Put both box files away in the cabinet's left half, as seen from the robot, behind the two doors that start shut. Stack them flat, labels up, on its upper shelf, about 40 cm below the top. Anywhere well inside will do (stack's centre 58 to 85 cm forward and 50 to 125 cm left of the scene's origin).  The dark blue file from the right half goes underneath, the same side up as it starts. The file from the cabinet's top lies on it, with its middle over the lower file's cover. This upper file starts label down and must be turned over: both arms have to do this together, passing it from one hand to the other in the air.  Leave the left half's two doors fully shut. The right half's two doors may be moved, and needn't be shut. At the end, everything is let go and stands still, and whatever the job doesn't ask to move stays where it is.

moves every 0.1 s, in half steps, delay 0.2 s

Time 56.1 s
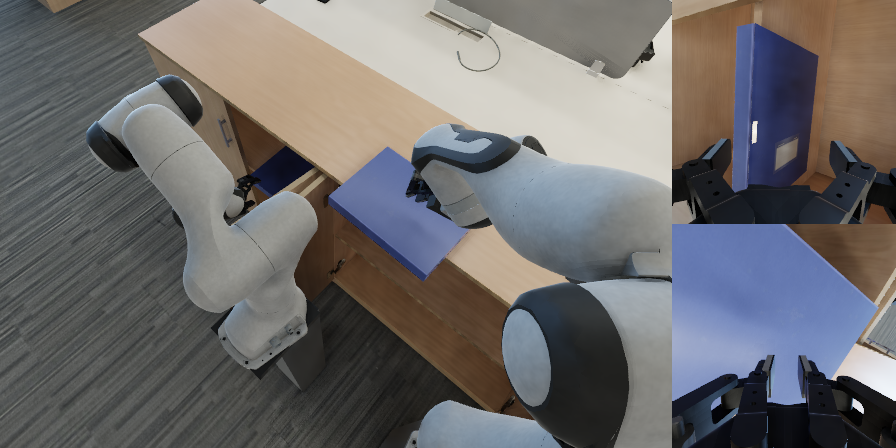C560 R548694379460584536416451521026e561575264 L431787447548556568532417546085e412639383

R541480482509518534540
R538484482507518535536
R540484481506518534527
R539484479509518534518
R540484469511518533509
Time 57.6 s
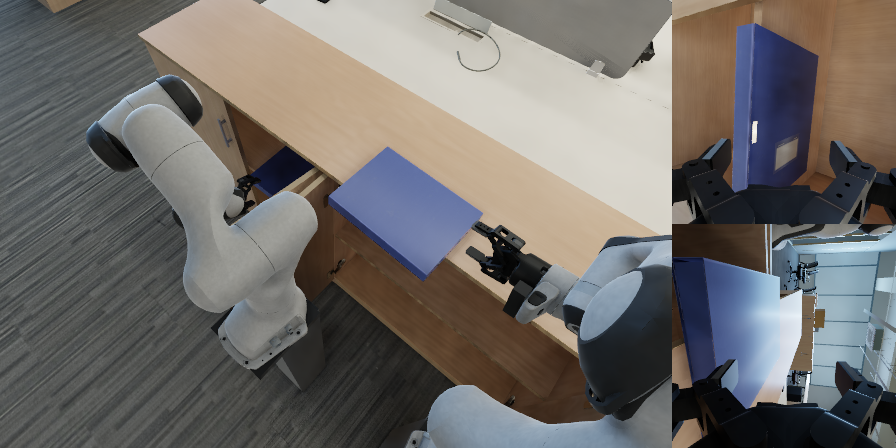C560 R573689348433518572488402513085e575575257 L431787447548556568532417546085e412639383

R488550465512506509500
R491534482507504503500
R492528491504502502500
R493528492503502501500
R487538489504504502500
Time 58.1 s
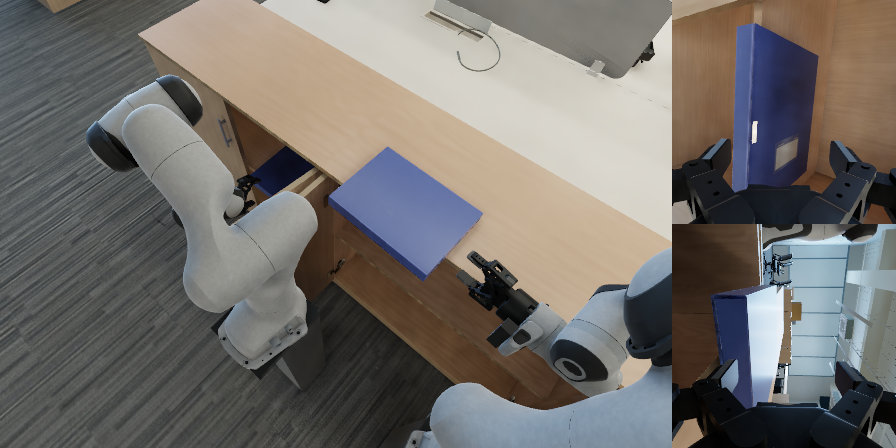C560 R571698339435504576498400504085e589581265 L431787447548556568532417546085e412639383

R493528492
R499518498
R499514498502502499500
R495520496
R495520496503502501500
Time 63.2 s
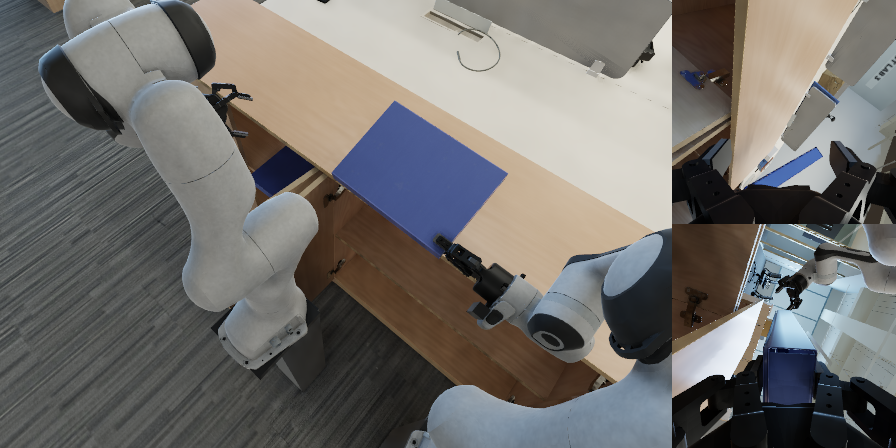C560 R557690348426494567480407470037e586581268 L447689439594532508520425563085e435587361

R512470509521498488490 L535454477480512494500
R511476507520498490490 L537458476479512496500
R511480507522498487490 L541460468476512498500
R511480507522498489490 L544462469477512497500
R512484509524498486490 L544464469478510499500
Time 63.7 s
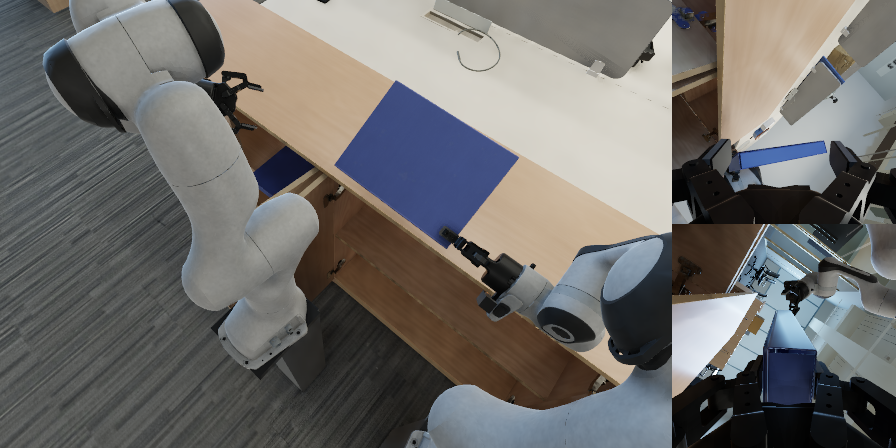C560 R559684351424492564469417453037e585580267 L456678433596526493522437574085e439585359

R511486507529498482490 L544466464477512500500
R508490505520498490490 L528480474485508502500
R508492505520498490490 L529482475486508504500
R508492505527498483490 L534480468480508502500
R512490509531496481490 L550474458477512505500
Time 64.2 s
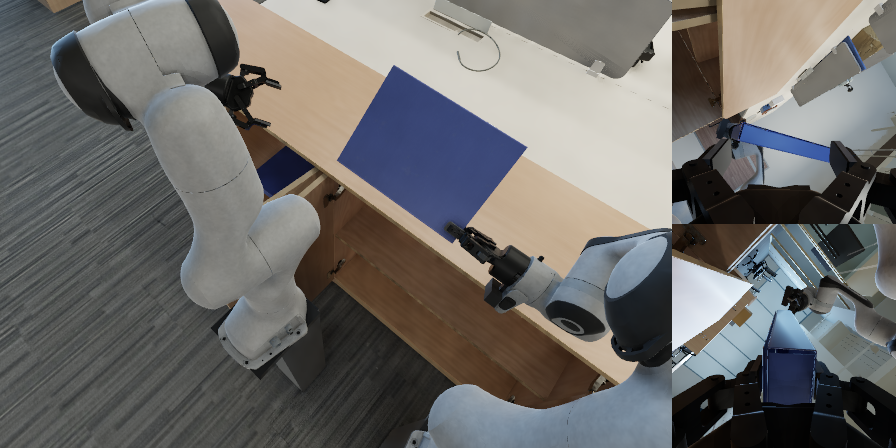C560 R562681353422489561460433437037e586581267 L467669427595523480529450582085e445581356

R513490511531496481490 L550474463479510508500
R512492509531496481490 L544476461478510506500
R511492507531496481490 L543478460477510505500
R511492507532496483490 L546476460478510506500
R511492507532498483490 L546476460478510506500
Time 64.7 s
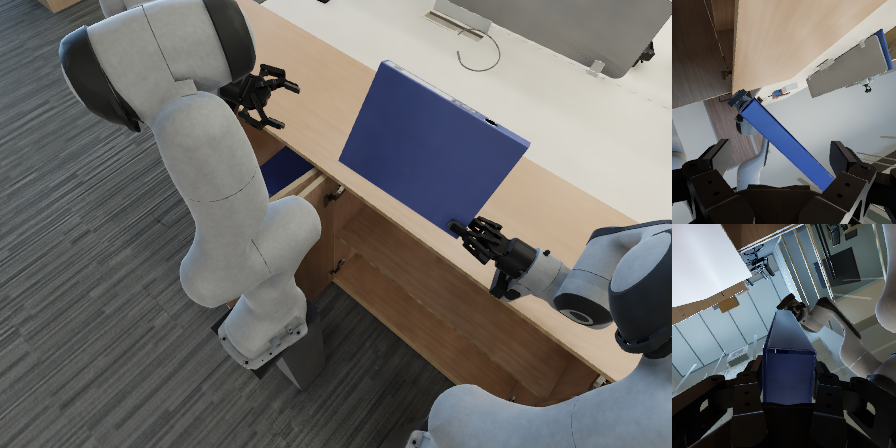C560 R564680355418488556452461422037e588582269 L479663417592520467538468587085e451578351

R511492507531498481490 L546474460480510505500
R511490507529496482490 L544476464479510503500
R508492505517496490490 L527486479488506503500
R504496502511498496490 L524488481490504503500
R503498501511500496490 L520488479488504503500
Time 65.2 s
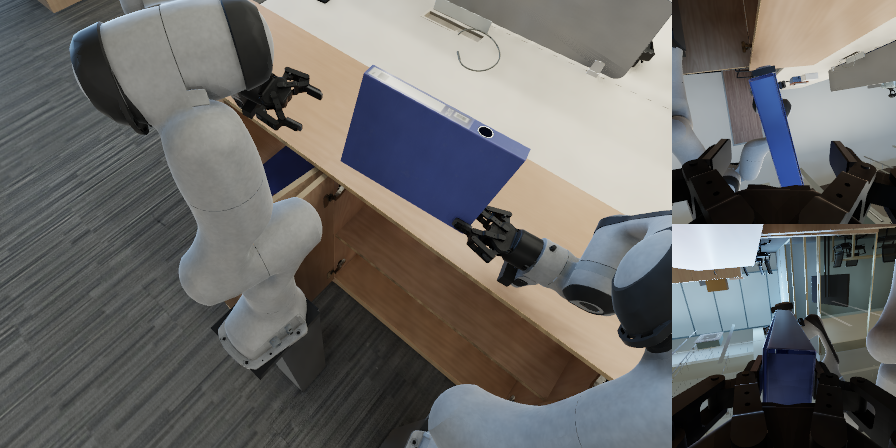C560 R567678357415488551450491414037e590584270 L490657408588516455547486587085e456575348

R503496501511498496490 L529486475486506504500
R504494502507498496490 L521490485490504503500
R503496501 L513492487494502501500
L509494488494502501500
L512496488495502503500
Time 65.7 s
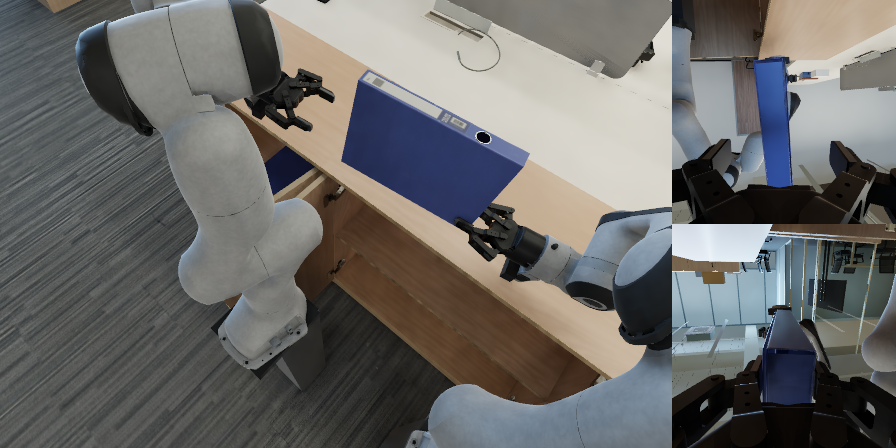C560 R568678357414488549450500413037e591584271 L496654404586514450551494586085e459575345

L513494490495502503500
L513494490494502501500
L510494489494502501500
L511496491495502503500
L506498494
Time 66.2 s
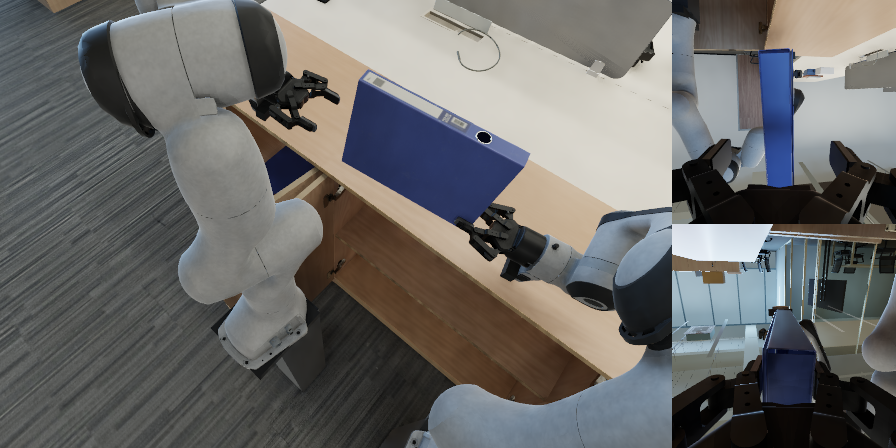C560 R568677357414488549450500413037e591584271 L499652402584512448553499585085e460574344

L502500496
hold
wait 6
L520502486
L539506472
L553508463
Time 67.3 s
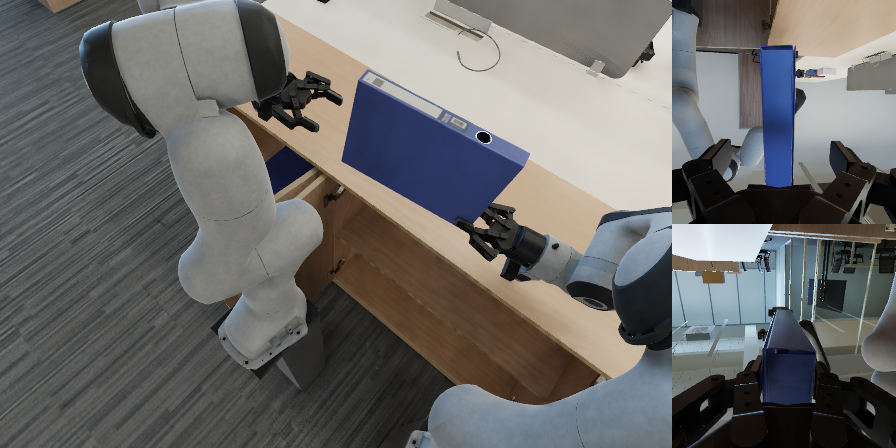C560 R568677357414488549450500413037e591584271 L500652401584512447553501585085e461574343

L549508468
L531504479
L526502484
L523502488
L523502488501498497500
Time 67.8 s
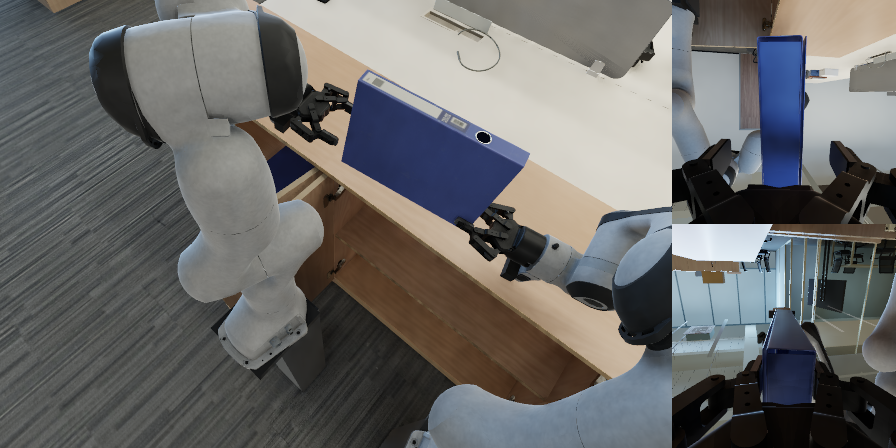C560 R568677357414488549450500413037e591584271 L510653393584513447554501584085e466572337

L515502493
L510502494
L511500496
L516500492
L516500492
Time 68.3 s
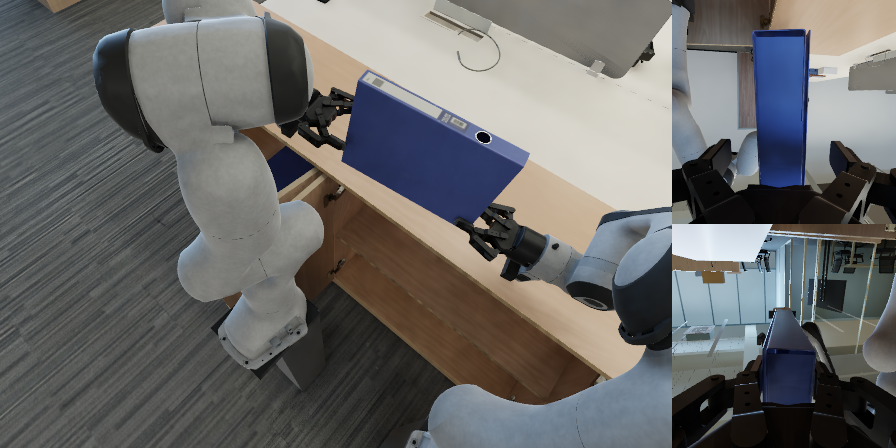C560 R568677357414488549450500413037e591584271 L514654391584512447553501585085e468572335

L515502493
L511500496
L506500499
hold
L501500502500500500460
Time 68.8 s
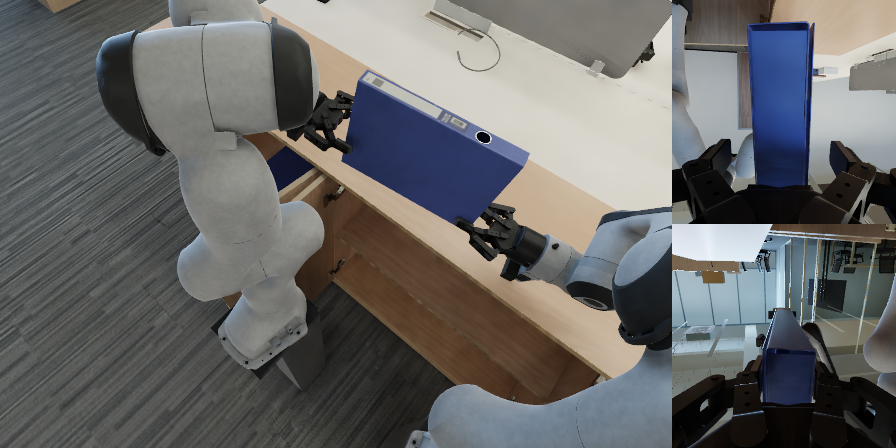C560 R568677357414488549450500413037e591584271 L517654389584512447553500585085e470572333

L501498502500500500460
L501498502500500500460
L501498502500500500460
L501500502500500500460
L500500500500500500460
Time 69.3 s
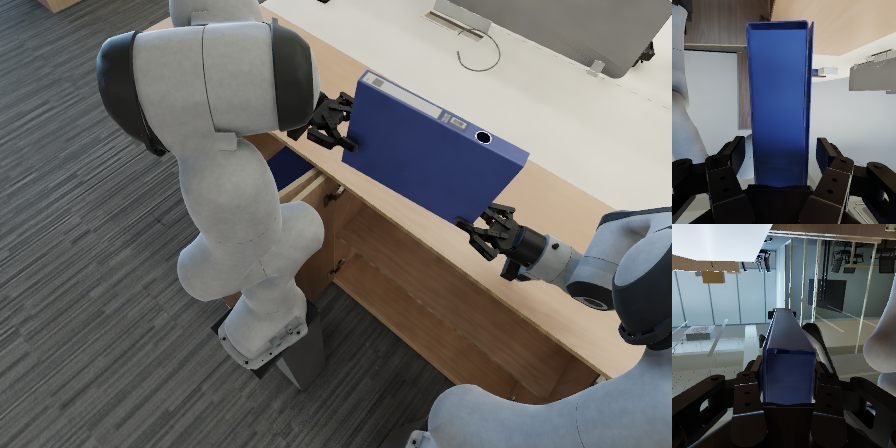C560 R568677357414488549450500413037e591584271 L517654389584512447553500585057e470572333

L500500500500500500460
L500500500500500500464
L500500500500500500464
L500500500500500500464
hold
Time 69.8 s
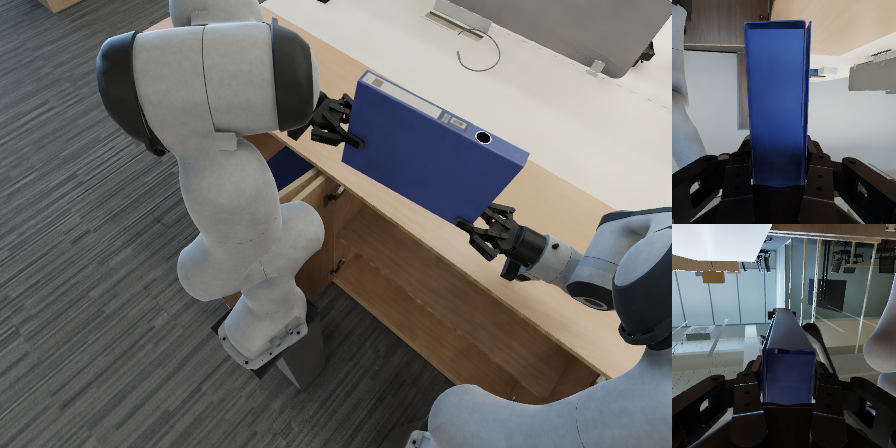C560 R568677357414488549450500413037e591584271 L517654389584512448553500585036e470572333

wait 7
R500500500500500500527
R500500500500500500527
R500500500500500500527
R499502498500500500520
R499502498498500501511
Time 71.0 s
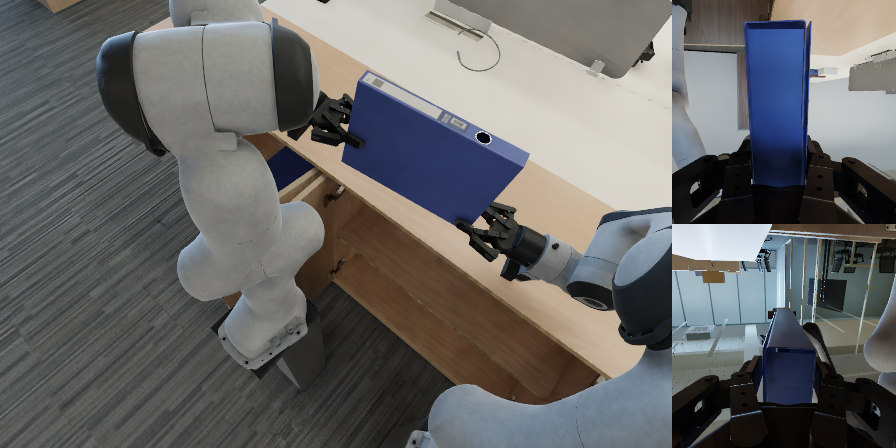C560 R568677357414488549450500413044e591584271 L517654389584512448553500585036e470572333

hold
hold
hold
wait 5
R520504490500500500521 L481490511
R539506479500500500521 L462480523
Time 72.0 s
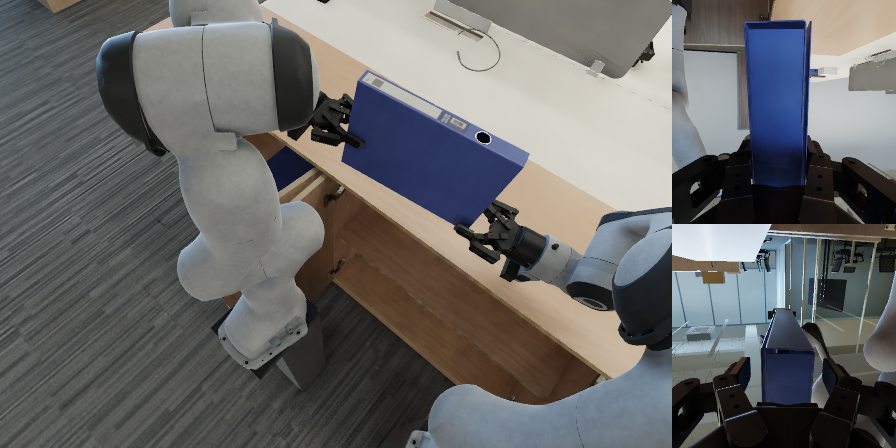C560 R568677357414488549450500413064e591584271 L517654389584512448553500585036e469572333

R533504480501500502519 L467482520
R527502483501498502510 L474486516
R520504486 L481490511
R531504481 L473486517
R524502486 L478488513
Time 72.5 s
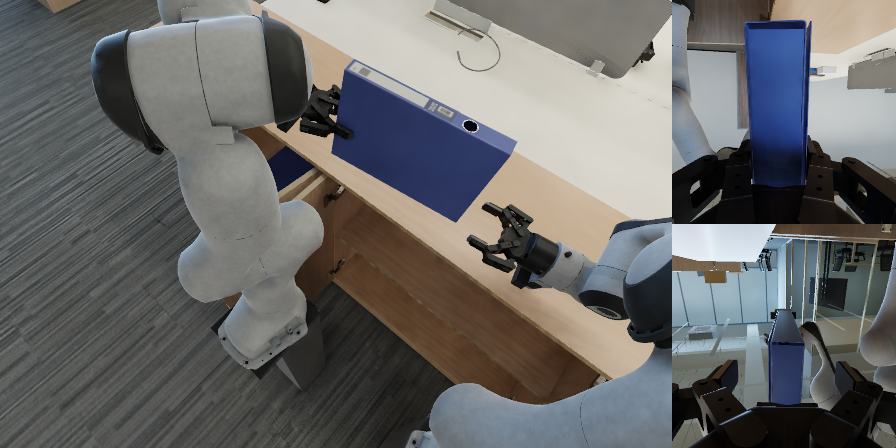C560 R574678354414488550450499413085e594585270 L511651393584512448553500585036e468572335

R514502489 L495496503
R512502493
R515502491
R515502491
R511500491
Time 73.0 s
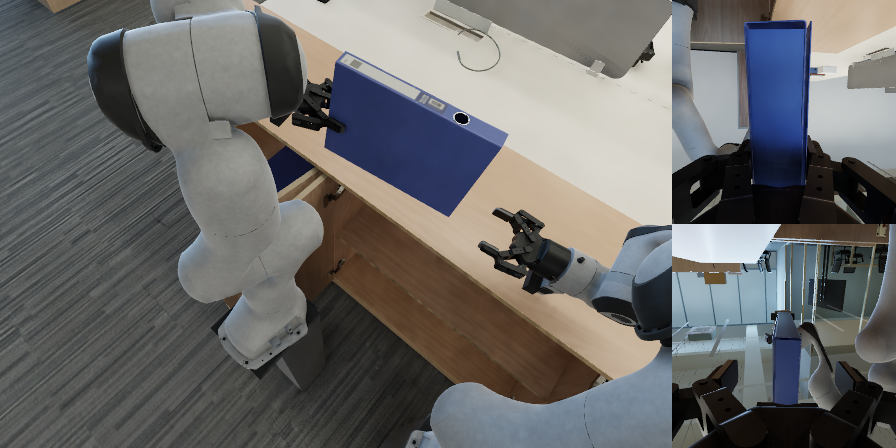C560 R580679351414488550450499413085e596586269 L507649395584512448553500585036e466572336

R511500491
R511500491
R507502496
hold
hold
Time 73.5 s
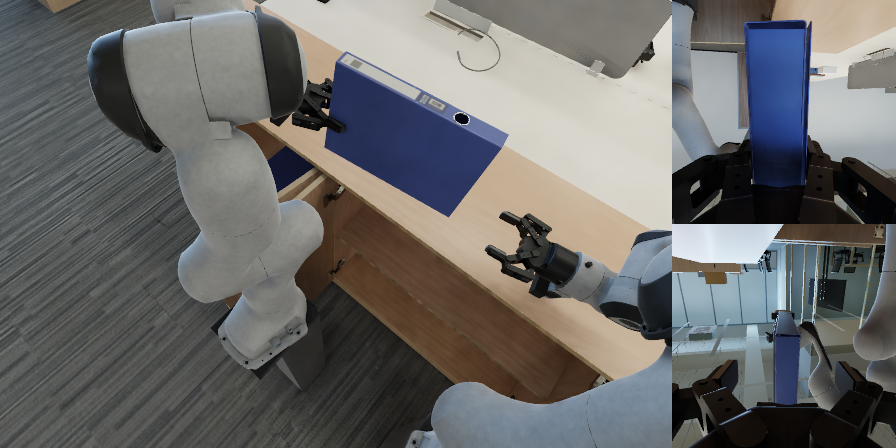C560 R583679349414488550450499413085e597587269 L508649395584512447553500585036e466572336

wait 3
L488502512502496499490e494500506
L453508542509484495490e479504520
L396518579520470490490e454508537
L335530602528456488490e429514552
L287544596534450491490e409522550
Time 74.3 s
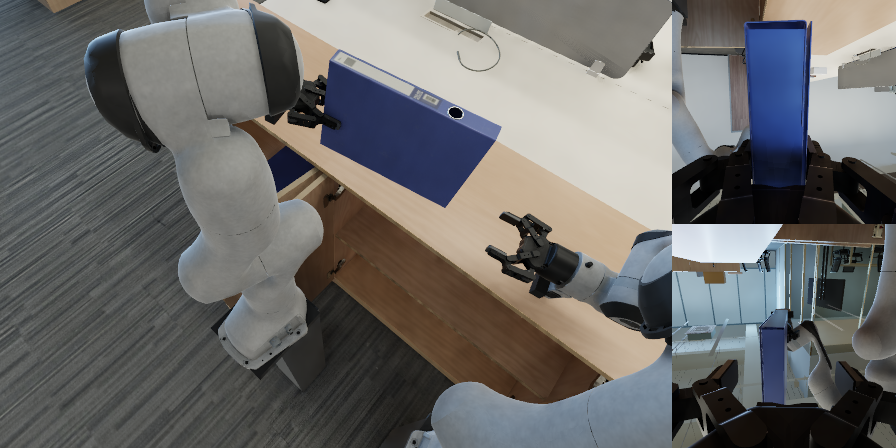C560 R583680349414488549450499413085e597587269 L502650401589513455545495589036e463573337

L253556574537444496490e393530539
L222566542540440501490e375538517
L198582503542438507490e363546498
L206590453535442512490e367552480
L265584425527454514490e394550468
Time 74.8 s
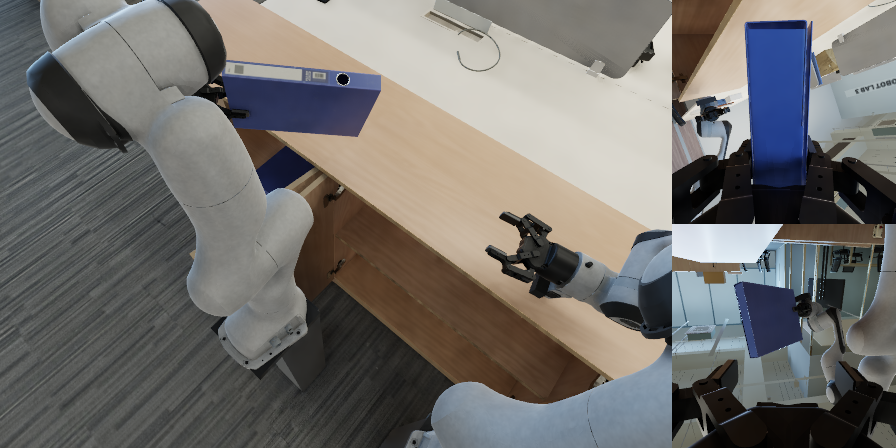C560 R583680349414488549450499413085e597587269 L441663419598516511496462592036e440579345

L313574419519460516490e420542460
L362558418513470513490e440534462
L421536443508484509490e464522475
L476512484e487508494
L502500508
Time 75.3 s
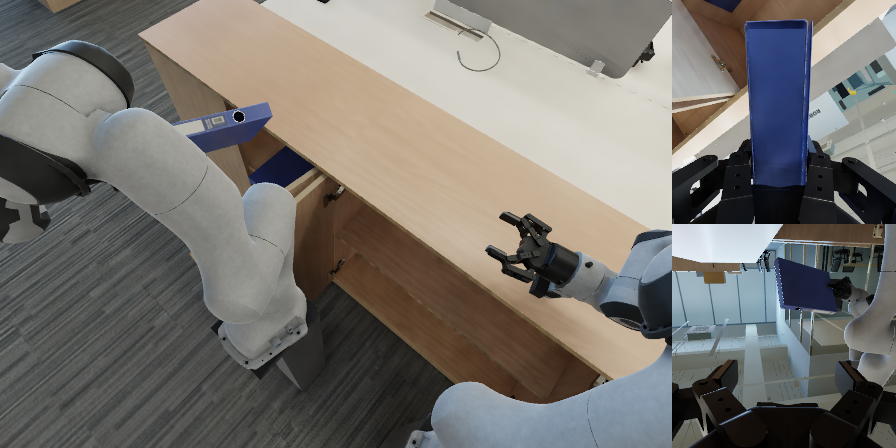C560 R583680349414488549450499413085e597587269 L387683400583521552468443575036e416589336

L503500505
L497502495
L499502494
hold
hold
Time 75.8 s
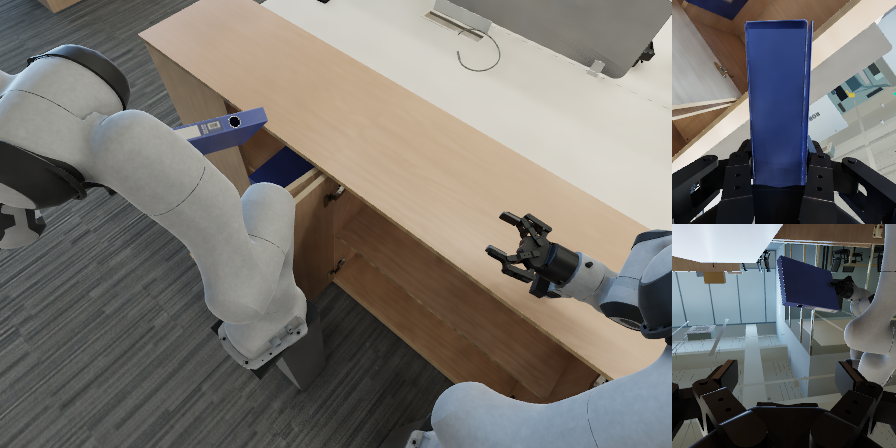C560 R583680349414488549450499413085e597587269 L386683399583522552468442575036e415590336

hold
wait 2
L499506505501500502490e497502502
L496526516505500509490e494506509
L493556535509500518490e490512518
L492582552511500526490e486518527
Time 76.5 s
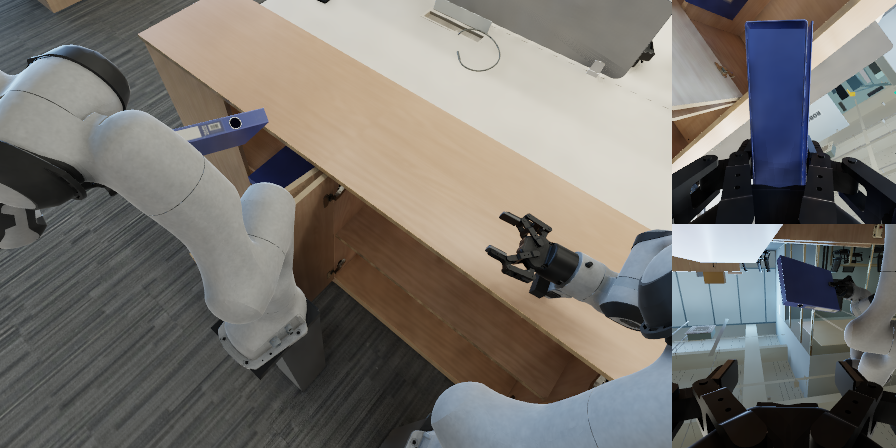C560 R583680349414488549450499413085e597587269 L386684400583523552470440574035e415591336

L493602562513502534490e484522535
L493614565513504541490e486524539
L493624562514506546490e486528543
L496630559513508548490e488530547
L497630553513512548490e491532550
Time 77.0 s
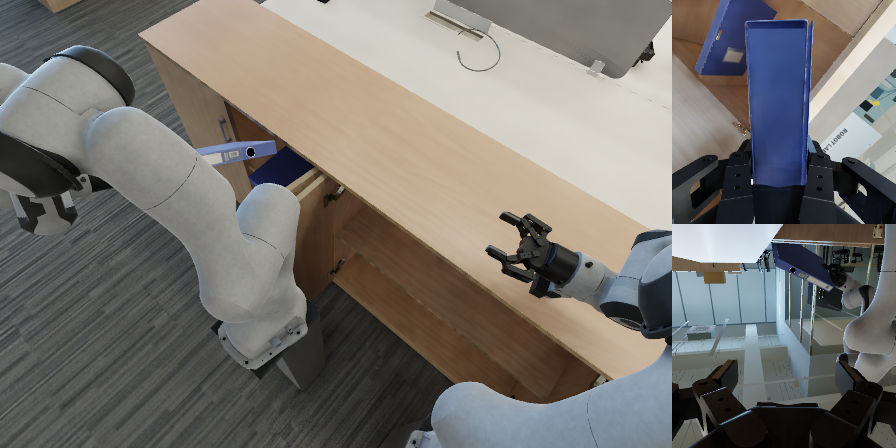C560 R583680349414488549450499413085e597587269 L384709413575540552493426567035e411596344

L499626545511514549490e493534551
L501616537507516547490e497532549
L501604525504518545490e501528544
L501588518503518540490e502526538
L500570512504516533490e504522533
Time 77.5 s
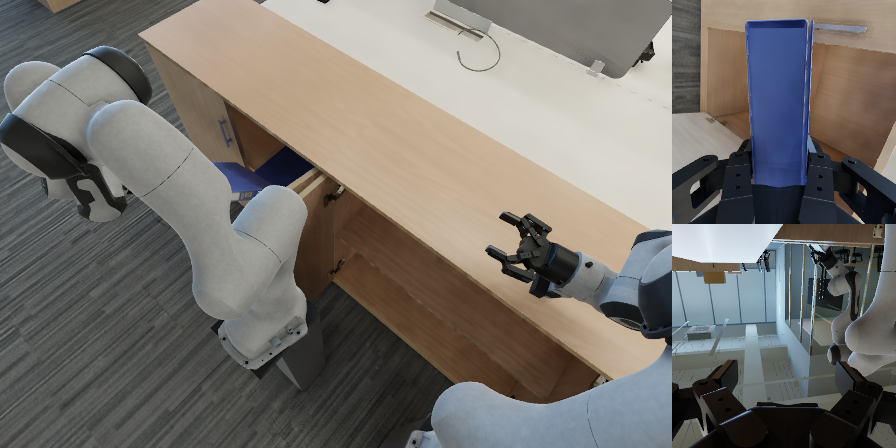C560 R583680349414488549450499413085e597587269 L384741425559565548535426558035e409605356

L501550506503512524490e503516524
L501528502501506513490e504508514
L498508501e502502503
hold
hold
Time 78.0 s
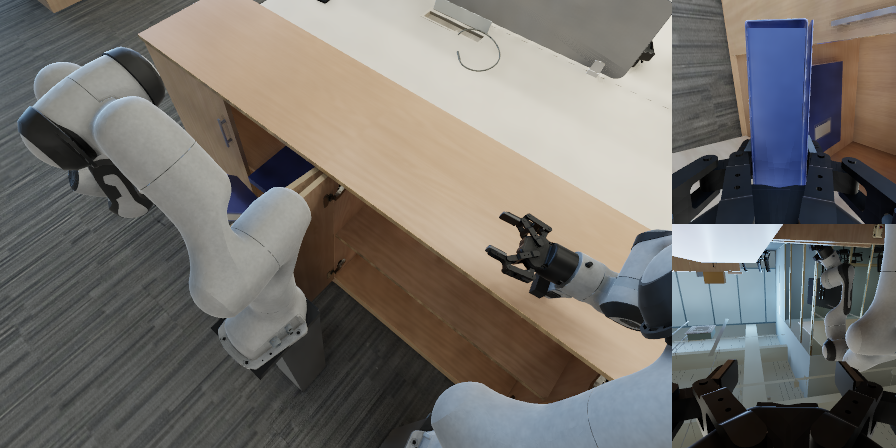C560 R583680349414488549450499413085e597587269 L384755427548576543557435551035e409610363

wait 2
L520506509504498495490
L542514519510498489490
L558522526516498483490
L556524527516496483490
L552520527518496484490
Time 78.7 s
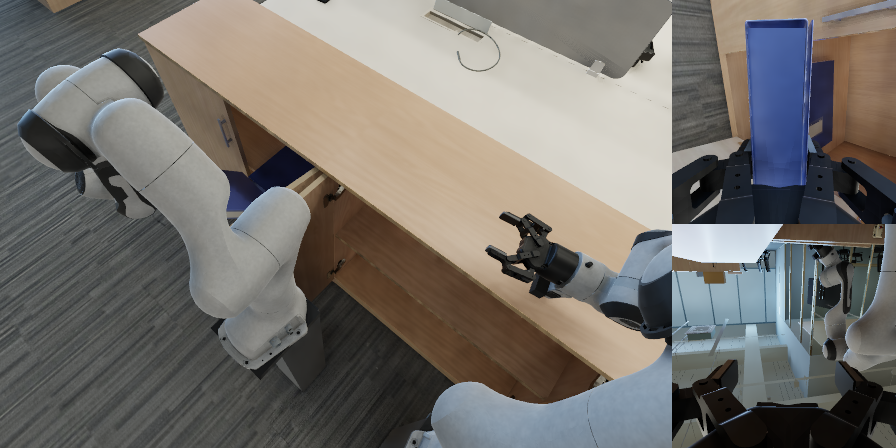C560 R583680349414488549450500413085e597587269 L390757430552572547553430549035e408612363

L553518529517496485490
L554520531516496483490
L553522529516496483490
L553524529517496485490
L552528527515496486490
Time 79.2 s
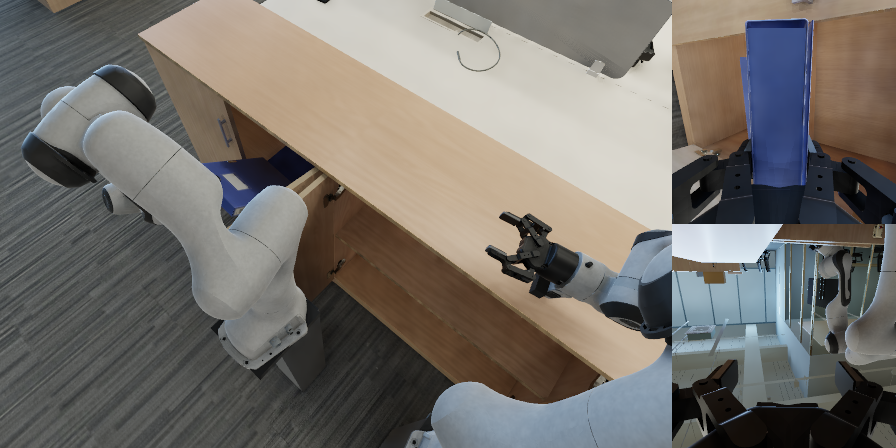C560 R583680349414488549450500413085e597587269 L405762437559556558540417539035e402620363

L548530529513496487490
L546532530513496487490
L544536530513496487490
L543540528513496487490
L538544528512496488490
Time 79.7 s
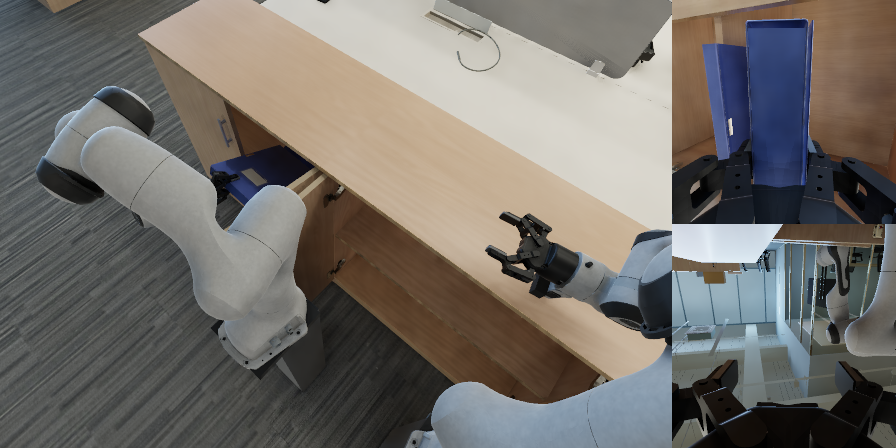C560 R583680349414488549450500413085e597587269 L419769444564541566528409529035e398634364

L538544528513496490490
L538544528511496491490
L536546529511496491490
L536548529509498492490
L536550529509498492490
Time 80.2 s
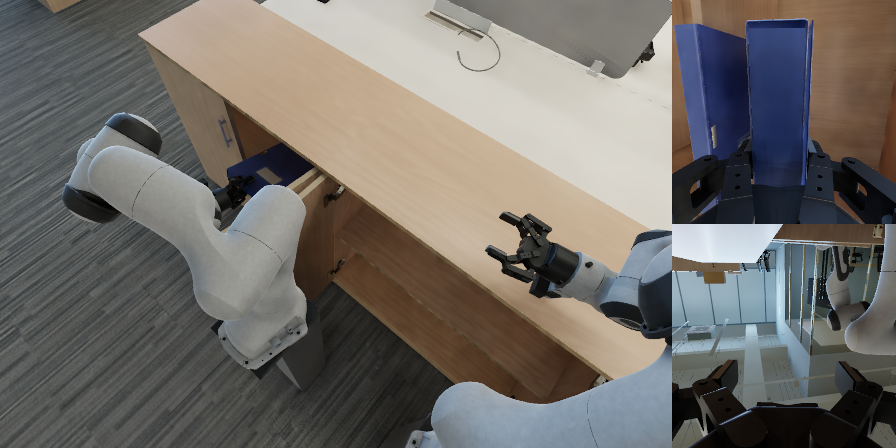C560 R583680349414488549450500413085e597587269 L429780450565527571518404520035e396652365

L531550524508498493490
L522548522506498494490
L512548516502498499515
L511546514498500501515e527538526
L510544508497502502540e529528529
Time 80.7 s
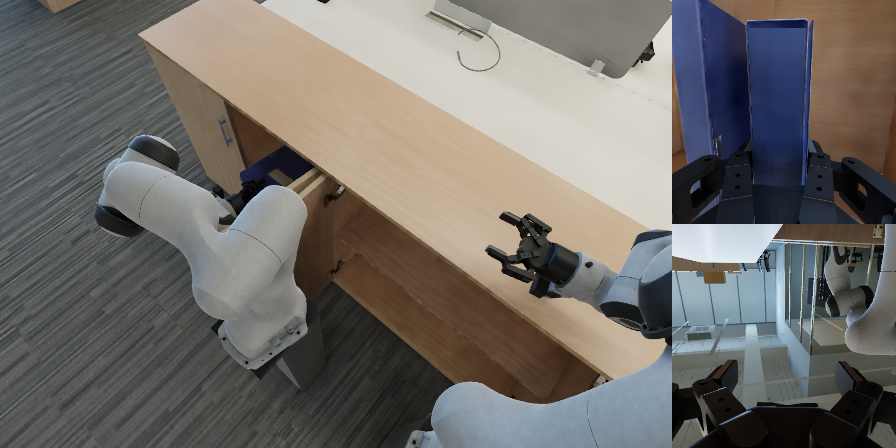C560 R583680349414488549450500413085e597587269 L437792456564519574512402515035e399669368

L506544506495502503540
L502544503495500503534
L499546498496498505525
L499530498497500502516
L500512500498502501507e513504513
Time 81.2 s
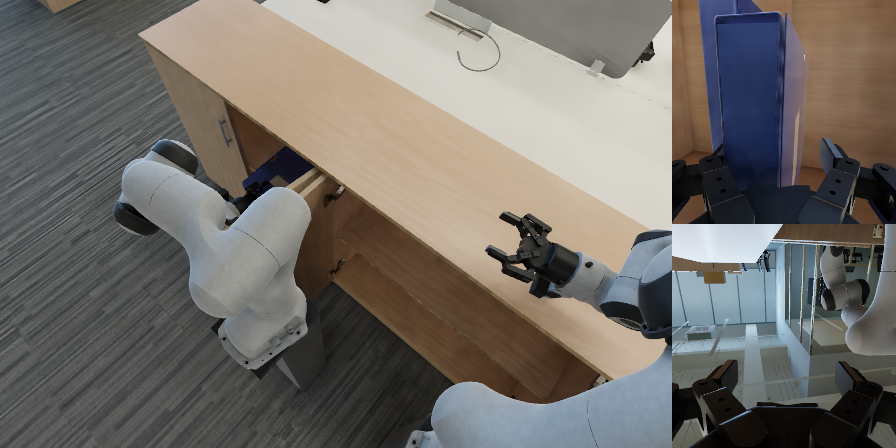C560 R583680349414488549450500413085e597587269 L438803458564523573515403518073e404676372

Le508496514
hold
L489504481
L473504463498500501500
L461500451497500502500
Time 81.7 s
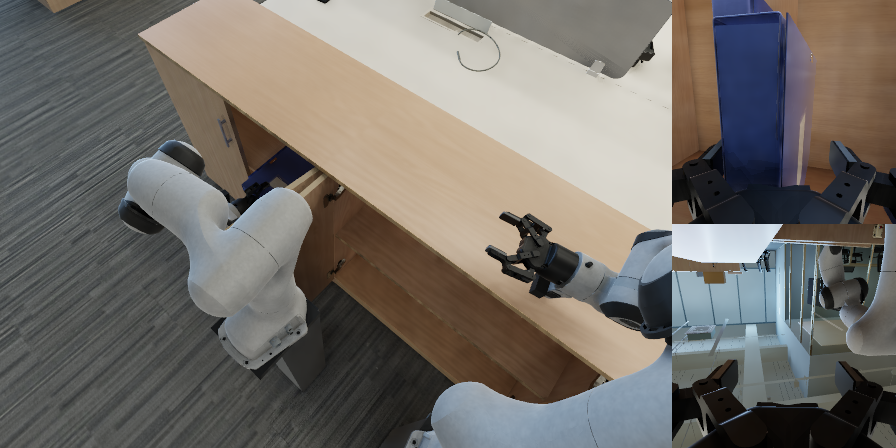C560 R583680349414488549450500413085e597587269 L438805458564524573516403518084e406677373

L461496451
L465498453498502504500
L465502453e495484499
L493522457496508505460e509500511
L523540465494516506460
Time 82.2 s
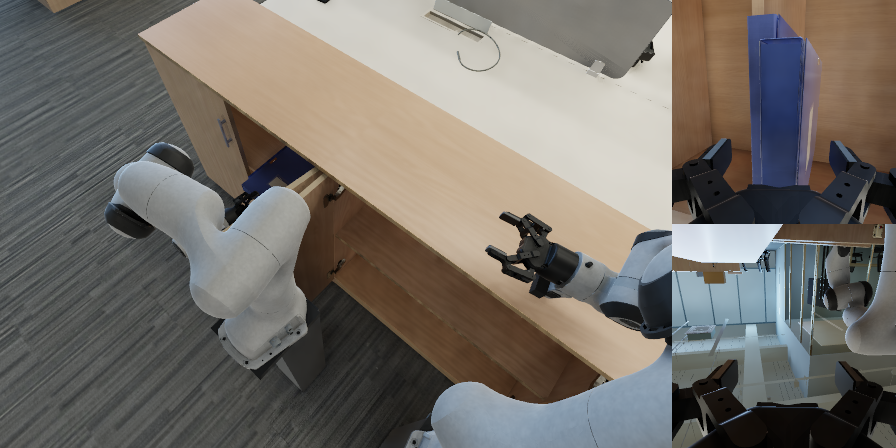C560 R583680349414488549450500413085e597587269 L428806447563527573518404521084e402675370

L548544494491516505460
L543532516495510503460
L530512531498504504462
L531504535498500501471
L533504536500500500481
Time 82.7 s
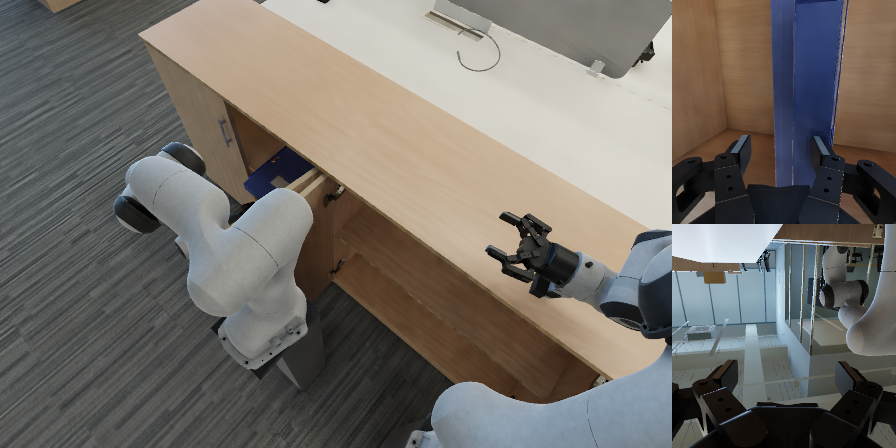C560 R583680349414488549450500413085e597587269 L434812443569532565523405522052e406677373

L533504536500500500490e528506527
L529506536e530506531
L532504537
L532502537
L528504535
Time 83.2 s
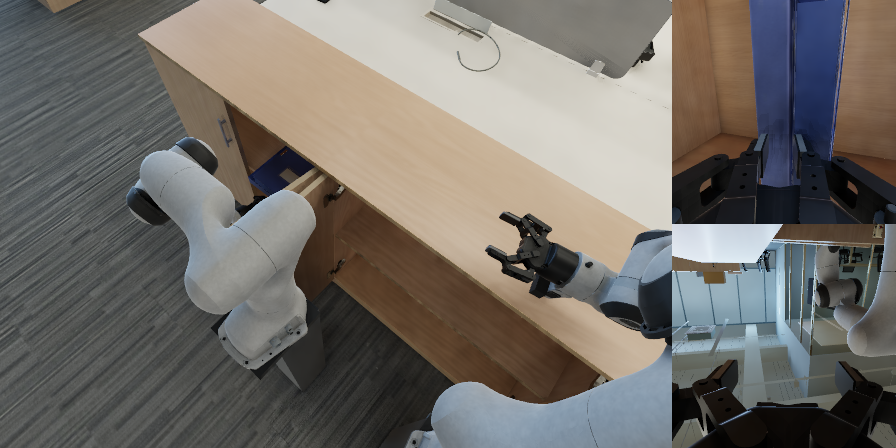C560 R583680349414488549450500413085e597587269 L443812453569532565523405522023e411679379

L531504535
L532504537
L533504539e535506528
L532504537e537506527
L520504521
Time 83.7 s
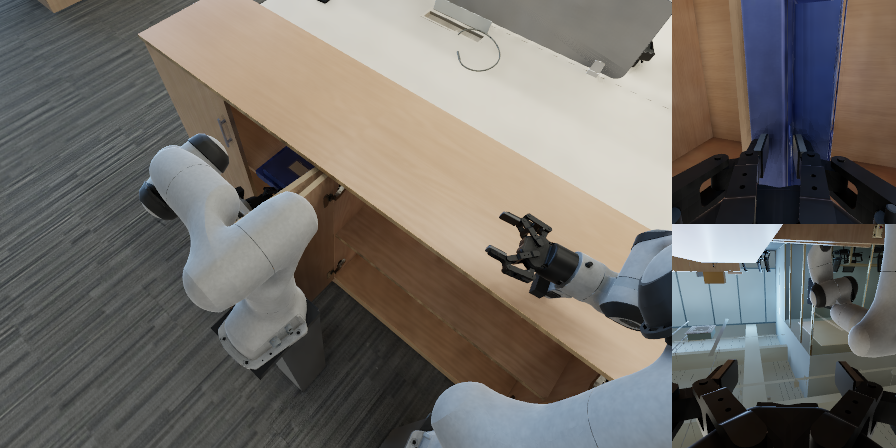C560 R583680349414488549450500413085e597587269 L451812462569532565523405522023e416680383

L506504506
L475498482
L461492470
L457478463498502501476
L458470462498502504476
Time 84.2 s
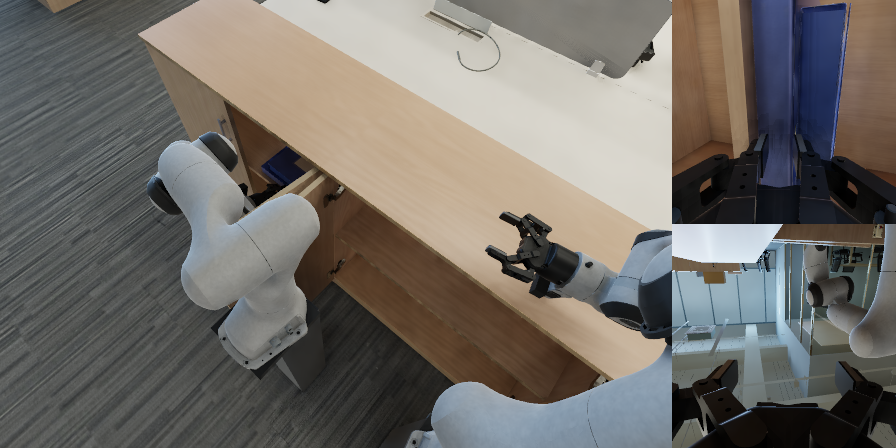C560 R583680349414488549450500413085e597587269 L451813464568533566523405523023e419679385

L469446456492500510480
L473428448487498513490
L476414445483498518500e488356512
L478412448483498518500e501360506
L486432457486498515500
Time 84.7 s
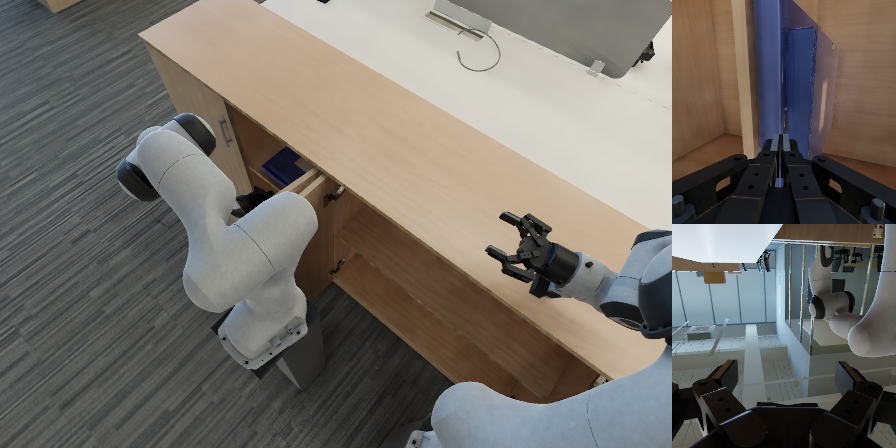C560 R583680349414488549450500413085e597587269 L441801453565541564529409529001e412662384

L493446465490500511499
L496476481496500505499
L499494494
L501506502
L502504503
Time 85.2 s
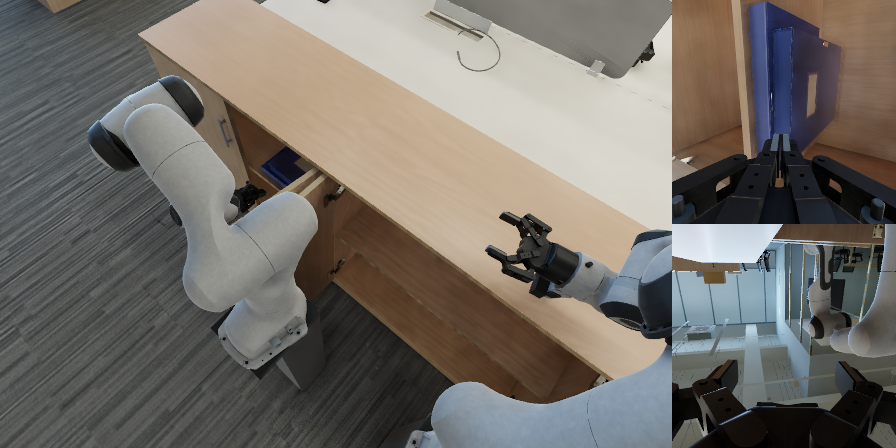C560 R583680349414488549450500413085e597587269 L437787445560553560537415538001e412639384

hold
hold
hold
hold
hold
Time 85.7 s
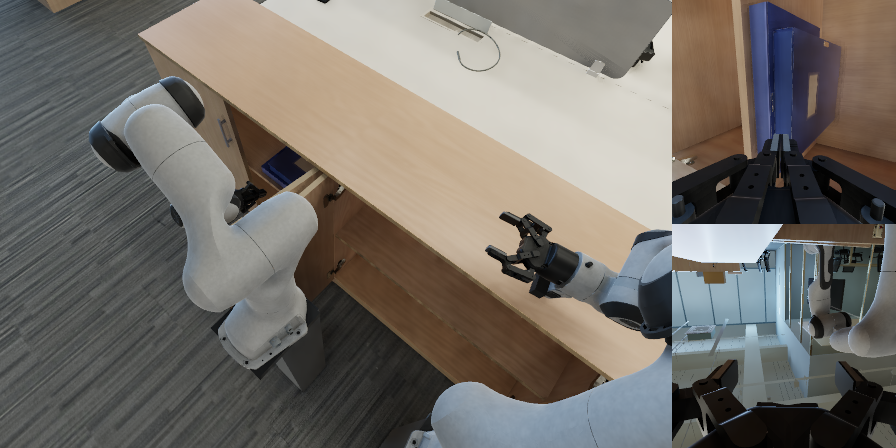C560 R583680349414488549450500413085e597587269 L437787445560553560537415537001e412639384

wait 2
L499496498e503494501
L497484495497504499499e504482500
L496466489495510499499e507464496
L494448483492514498499e510446494
L491434473489516497499e514434489
L491424461485520498499e518424484
L490414452480522498499e524414478
L486406443476522498499e530406472
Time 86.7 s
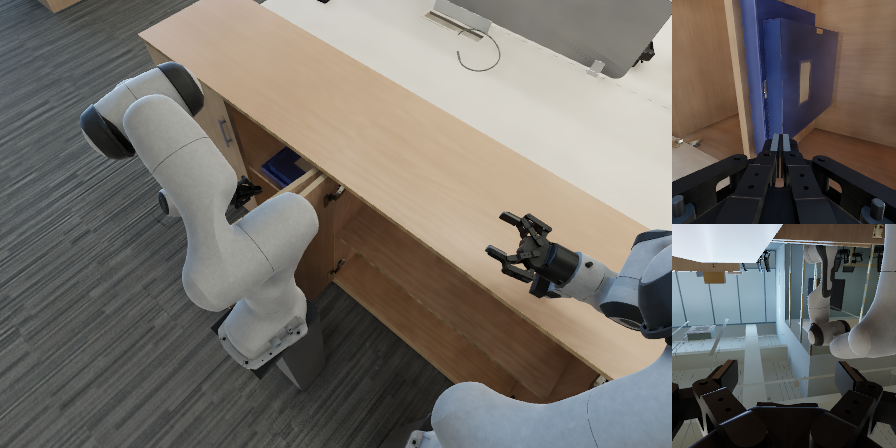C560 R583680349414488549450500413085e597587269 L435776441566556550541417539001e415628382

L488402430472522500499e538404466
L486400419470522504499e544402457
L487398412467522508499e551402448
L487400401464520510499e555404441
L485404394462516514499e559410432
